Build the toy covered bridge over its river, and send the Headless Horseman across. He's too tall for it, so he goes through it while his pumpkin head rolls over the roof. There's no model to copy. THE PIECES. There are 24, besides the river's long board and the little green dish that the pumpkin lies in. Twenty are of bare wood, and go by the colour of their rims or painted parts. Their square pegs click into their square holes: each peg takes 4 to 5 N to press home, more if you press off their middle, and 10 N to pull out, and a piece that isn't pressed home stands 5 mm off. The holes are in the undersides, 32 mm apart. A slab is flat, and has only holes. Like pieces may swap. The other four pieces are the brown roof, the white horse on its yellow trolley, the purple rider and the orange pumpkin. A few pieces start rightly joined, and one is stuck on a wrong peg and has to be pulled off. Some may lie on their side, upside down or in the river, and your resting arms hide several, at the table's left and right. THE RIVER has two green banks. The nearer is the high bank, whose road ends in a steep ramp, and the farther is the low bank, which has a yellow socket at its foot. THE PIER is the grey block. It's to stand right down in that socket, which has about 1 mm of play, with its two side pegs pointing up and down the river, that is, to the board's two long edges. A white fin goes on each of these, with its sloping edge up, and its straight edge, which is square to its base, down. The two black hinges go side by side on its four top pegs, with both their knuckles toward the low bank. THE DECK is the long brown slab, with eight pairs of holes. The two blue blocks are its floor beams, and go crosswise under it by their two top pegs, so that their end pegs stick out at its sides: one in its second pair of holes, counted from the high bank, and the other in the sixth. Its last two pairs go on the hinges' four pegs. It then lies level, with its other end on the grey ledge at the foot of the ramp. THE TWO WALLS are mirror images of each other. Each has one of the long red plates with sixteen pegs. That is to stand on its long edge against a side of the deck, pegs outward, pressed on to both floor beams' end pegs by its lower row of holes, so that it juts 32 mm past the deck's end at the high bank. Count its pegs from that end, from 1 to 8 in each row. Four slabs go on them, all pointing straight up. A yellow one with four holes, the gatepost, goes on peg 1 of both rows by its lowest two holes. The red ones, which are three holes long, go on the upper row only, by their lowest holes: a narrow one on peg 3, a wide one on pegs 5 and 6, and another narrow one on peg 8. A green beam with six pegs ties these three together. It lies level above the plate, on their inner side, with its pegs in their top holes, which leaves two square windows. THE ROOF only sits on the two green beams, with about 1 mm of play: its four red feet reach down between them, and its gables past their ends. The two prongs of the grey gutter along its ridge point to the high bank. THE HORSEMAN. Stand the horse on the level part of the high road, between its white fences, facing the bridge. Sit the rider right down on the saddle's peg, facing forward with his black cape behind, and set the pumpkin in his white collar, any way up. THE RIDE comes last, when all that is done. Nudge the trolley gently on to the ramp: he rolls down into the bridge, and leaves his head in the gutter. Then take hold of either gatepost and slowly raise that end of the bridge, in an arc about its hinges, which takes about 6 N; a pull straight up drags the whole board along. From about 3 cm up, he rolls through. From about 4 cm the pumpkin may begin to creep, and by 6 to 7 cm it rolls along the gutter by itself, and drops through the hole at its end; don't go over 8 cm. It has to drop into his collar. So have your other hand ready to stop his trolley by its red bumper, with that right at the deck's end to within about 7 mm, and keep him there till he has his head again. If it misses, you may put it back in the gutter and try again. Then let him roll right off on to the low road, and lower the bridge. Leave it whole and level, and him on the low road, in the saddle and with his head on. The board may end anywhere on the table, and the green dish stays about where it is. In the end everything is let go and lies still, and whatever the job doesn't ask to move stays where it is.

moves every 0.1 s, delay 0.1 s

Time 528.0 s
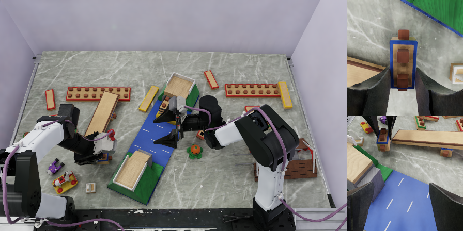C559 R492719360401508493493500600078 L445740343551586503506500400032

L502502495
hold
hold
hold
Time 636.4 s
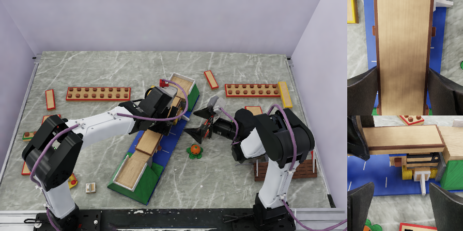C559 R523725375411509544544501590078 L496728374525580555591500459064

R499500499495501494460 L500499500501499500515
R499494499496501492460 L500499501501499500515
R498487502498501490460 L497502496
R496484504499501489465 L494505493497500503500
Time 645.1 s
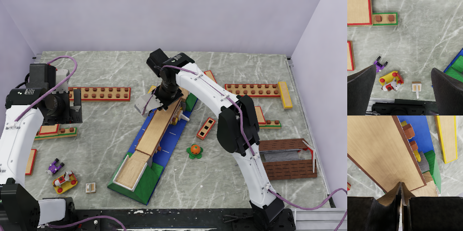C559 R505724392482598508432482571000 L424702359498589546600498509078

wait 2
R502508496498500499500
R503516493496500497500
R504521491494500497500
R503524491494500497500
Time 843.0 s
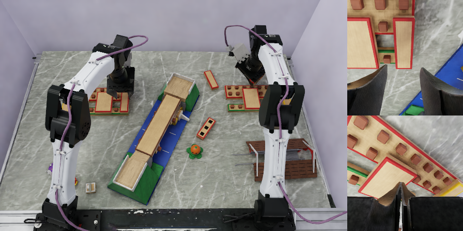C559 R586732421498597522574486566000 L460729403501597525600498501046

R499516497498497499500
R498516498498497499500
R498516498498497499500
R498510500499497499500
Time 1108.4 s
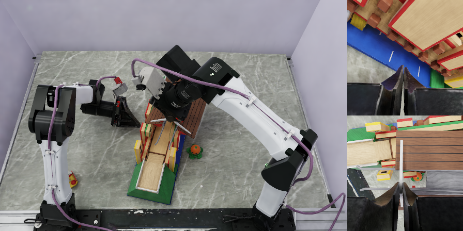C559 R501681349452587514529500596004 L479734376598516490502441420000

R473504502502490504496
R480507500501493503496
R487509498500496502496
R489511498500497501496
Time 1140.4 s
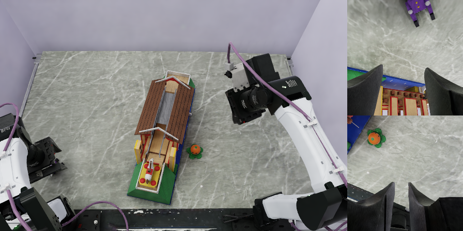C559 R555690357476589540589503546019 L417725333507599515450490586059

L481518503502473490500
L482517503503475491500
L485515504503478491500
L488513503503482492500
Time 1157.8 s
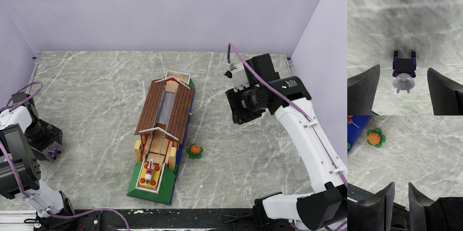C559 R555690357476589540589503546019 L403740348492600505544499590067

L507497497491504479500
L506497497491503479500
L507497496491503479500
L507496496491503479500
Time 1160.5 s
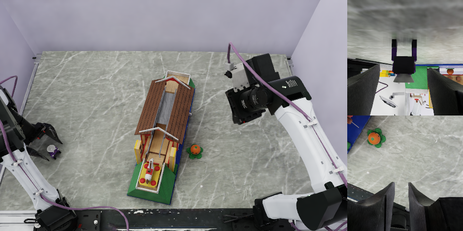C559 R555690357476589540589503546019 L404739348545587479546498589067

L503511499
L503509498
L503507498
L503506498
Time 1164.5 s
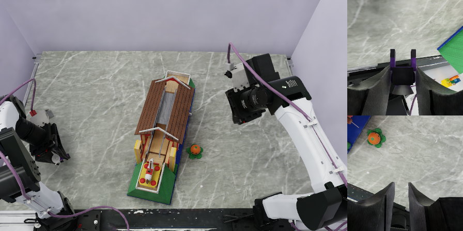C559 R555690357476589540589503546019 L419724335541591500587460528033

L513492497517526501490
L513492496517526500490
L514492496517526501490
L514492496516526500490
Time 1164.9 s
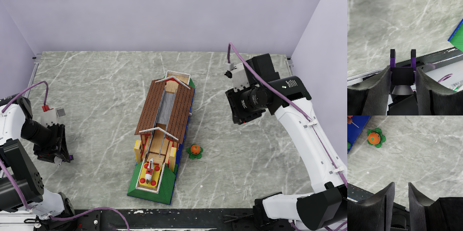C559 R555690357476589540589503546019 L423722334540592502592460500033

L515492496516526500490
L515492497516526500490
L516493496515526500490
L516492497515526501490
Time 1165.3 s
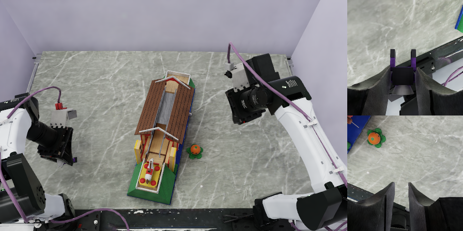C559 R555690357476589540589503546019 L427720332539592503589463472033

L516492497515526501490
L516493497515526500490
L515494497514524500490
L513495498512522500490
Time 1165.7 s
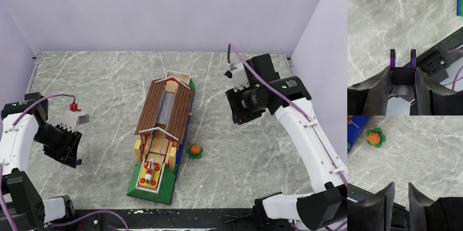C559 R555690357476589540589503546019 L431717330538592503579470446033

L512495499511519500490
L511496500510517500490
L511496501510515500490
L510496501510515500490
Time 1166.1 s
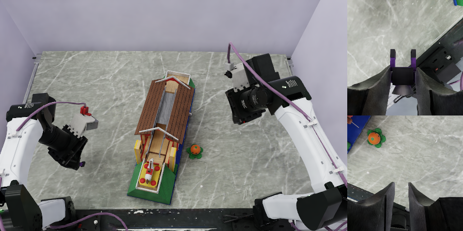C559 R555690357476589540589503546019 L434716329538593503568475431033

L509497501509512501490
L506499502507508500490
L503500502505505500490
L501501503504502500490
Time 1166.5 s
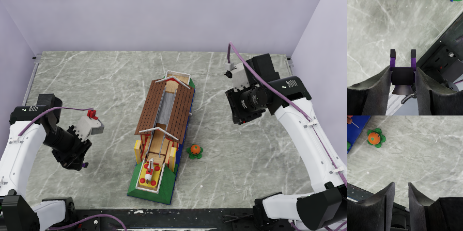C559 R555690357476589540589503546019 L436715329538593504561478423033

L501501503503501500490
L501501504503501500490
L501501504503501500490
L501501503503500500490
L500500503
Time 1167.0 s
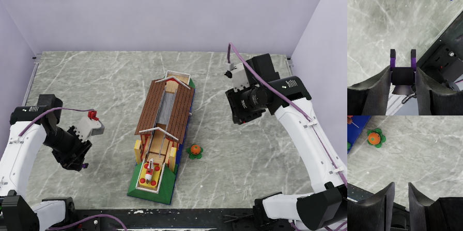C559 R555690357476589540589503546019 L436715328538593503560478423033

L500499504
L500499505
L500500504
L500500503
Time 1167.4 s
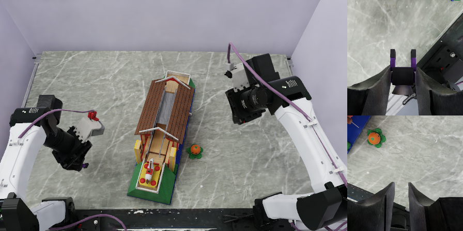C559 R555690357476589540589503546019 L436715329537593505560480422033

hold
hold
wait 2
L505498498503507501490
L510495497506515502490
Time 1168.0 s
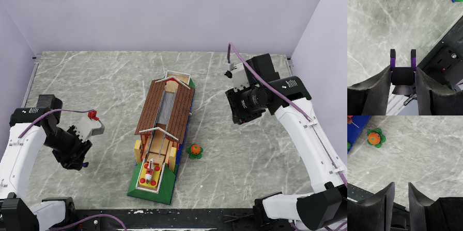C559 R555690357476589540589503546019 L437715329537593505559481422033

L514493496508521503490
L513492496510524504490
L512492496511524505490
L512491497511525506490
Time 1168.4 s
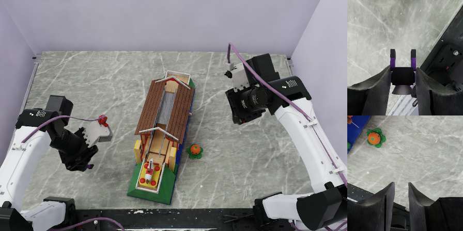C559 R555690357476589540589503546019 L442714328537593504541488409033

L512491497512525507490
L512490499512525507490
L512489501512524507490
L512488503513524507490
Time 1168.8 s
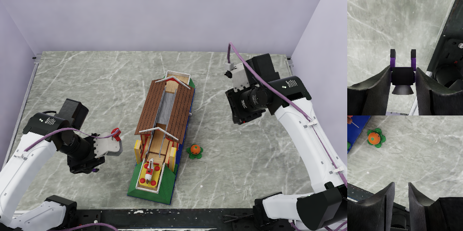C559 R555690357476589540589503546019 L448712326532595503515498401033

L513487504514524507490
L513486504514524506490
L514485506515524506490
L515485507515523506490
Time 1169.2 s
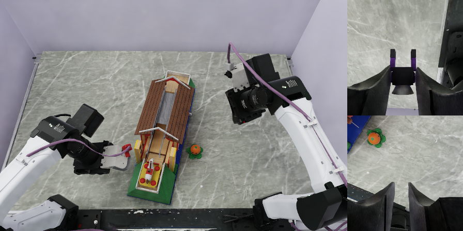C559 R555690357476589540589503546019 L453710324528596504489507401033

L516486507515524507490
L517486507514524507490
L517486508514524507490
L517486508514523507490
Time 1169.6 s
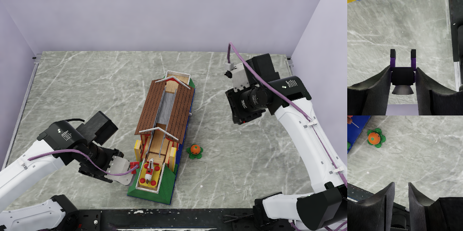C559 R555690357476589540589503546019 L459708323523597507462516409033

L518487508514524508490
L518487508514524508490
L519487509514524508490
L519487508514524508490
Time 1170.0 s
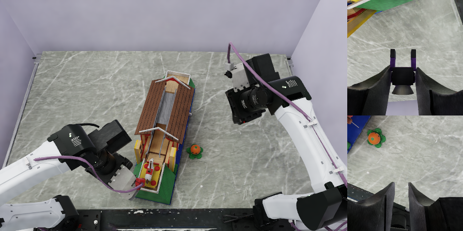C559 R555690357476589540589503546019 L465706323518598511439520423033

L519486508514524508490
L520486508514524508490
L519486508514524508490
L519487507515524509490
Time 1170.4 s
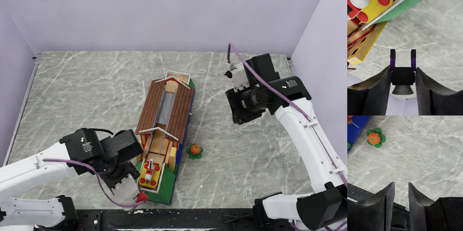C559 R555690357476589540589503546019 L471704322514598517421521443033

L519487507515524509490
L520486507515525510490
L520486508515524510490
L520485507515524510490
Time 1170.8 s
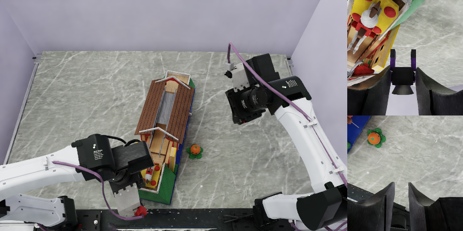C559 R555690357476589540589503546019 L478702322511596524408519467033

L519486507515524510490
L518486507516525510490
L518486507516525511490
L519486507517525511490
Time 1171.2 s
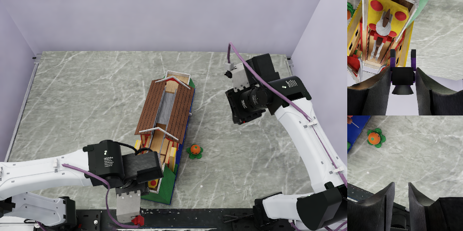C559 R555690357476589540589503546019 L484701321509594532401512492033

L522485507517523510490
L522485507516520508490
L518485508513515505490
L514491508511510504490
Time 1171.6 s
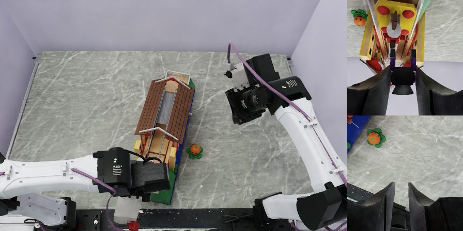C559 R555690357476589540589503546019 L489699320508591540401503514033

L510496507508506503490
L509500505507504503490
L507502505506503502490
L506503504506503502490
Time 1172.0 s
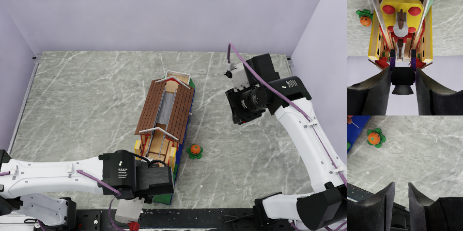C559 R555690357476589540589503546019 L492700320509590542402501519032

L504505504506502503490
L502506504505502504490
L501505505505501504490
L500502506505501503490
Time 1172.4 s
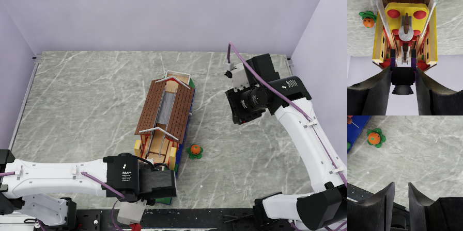C559 R555690357476589540589503546019 L493701320508590543402500520032

L499500506505501502490
L499500505504501502490
L498500505504501502490
L498499505504501502490
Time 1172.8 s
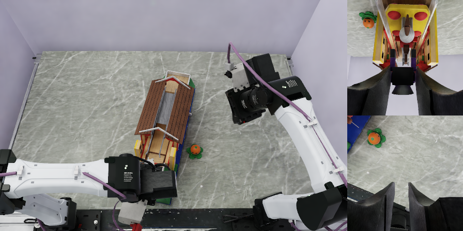C559 R555690357476589540589503546019 L494702320509590544402499520032

L498499504504501502490
L499499503503500502490
L499499502
hold
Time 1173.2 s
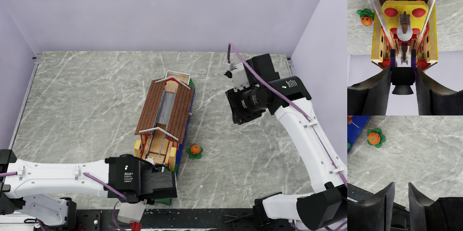C559 R555690357476589540589503546019 L493702321508588547402497521032

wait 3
L499502499
L498505498
L498505498
L498505498
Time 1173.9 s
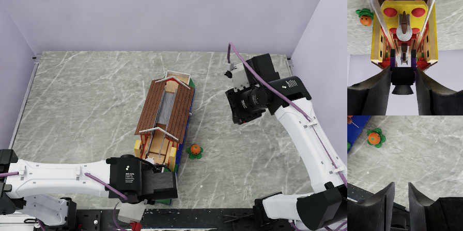C559 R555690357476589540589503546019 L493702321507588547402496521032

L499503499
hold
hold
hold
hold
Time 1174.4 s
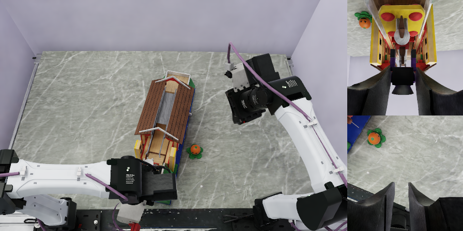C559 R555690357476589540589503546019 L492703321506588547402495521032

hold
hold
hold
hold
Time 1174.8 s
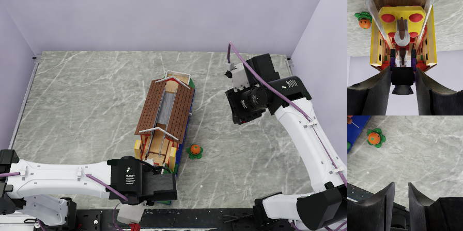C559 R555690357476589540589503546019 L493703321506588547402496521032

hold
hold
L499500500
L499501501499499499490
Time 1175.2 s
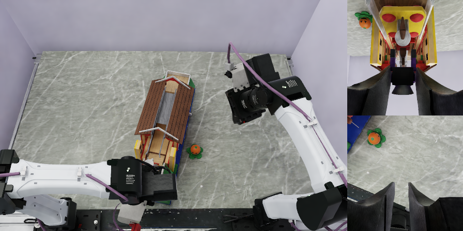C559 R555690357476589540589503546019 L493703321506588547402496521032

L499502501
L500503501
L500504501
L500506501
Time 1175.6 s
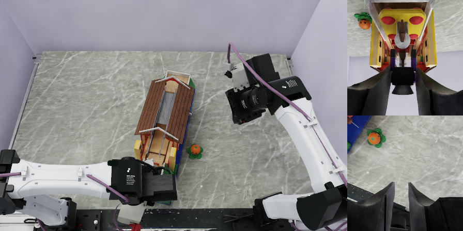C559 R555690357476589540589503546019 L493704321506588547402496521032

L500507501
L500509501
L500506501
L500506501
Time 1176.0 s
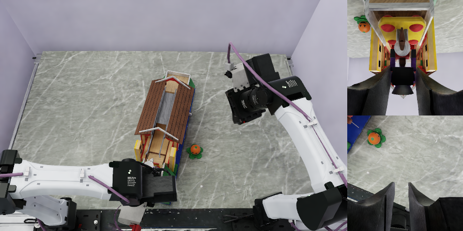C559 R555690357476589540589503546019 L493707321506588547402496521032

L500506501
L500507501
L500507501
L500505501
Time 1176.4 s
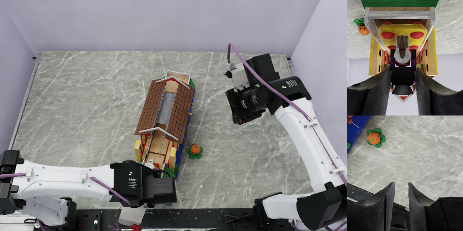C559 R555690357476589540589503546019 L493709321506588547402496521032

L500504501
L500503501
L499503500
L499503500
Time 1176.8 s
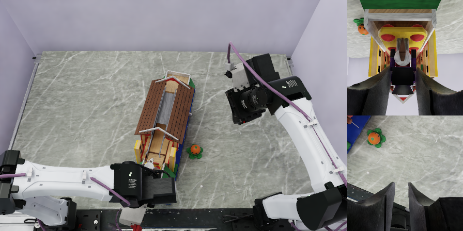C559 R555690357476589540589503546019 L493710321507588548402497520032

L499503500
L499503500
L499503500
L500503499
L500503499
L500503499
L500503499
L500502499
L500503498
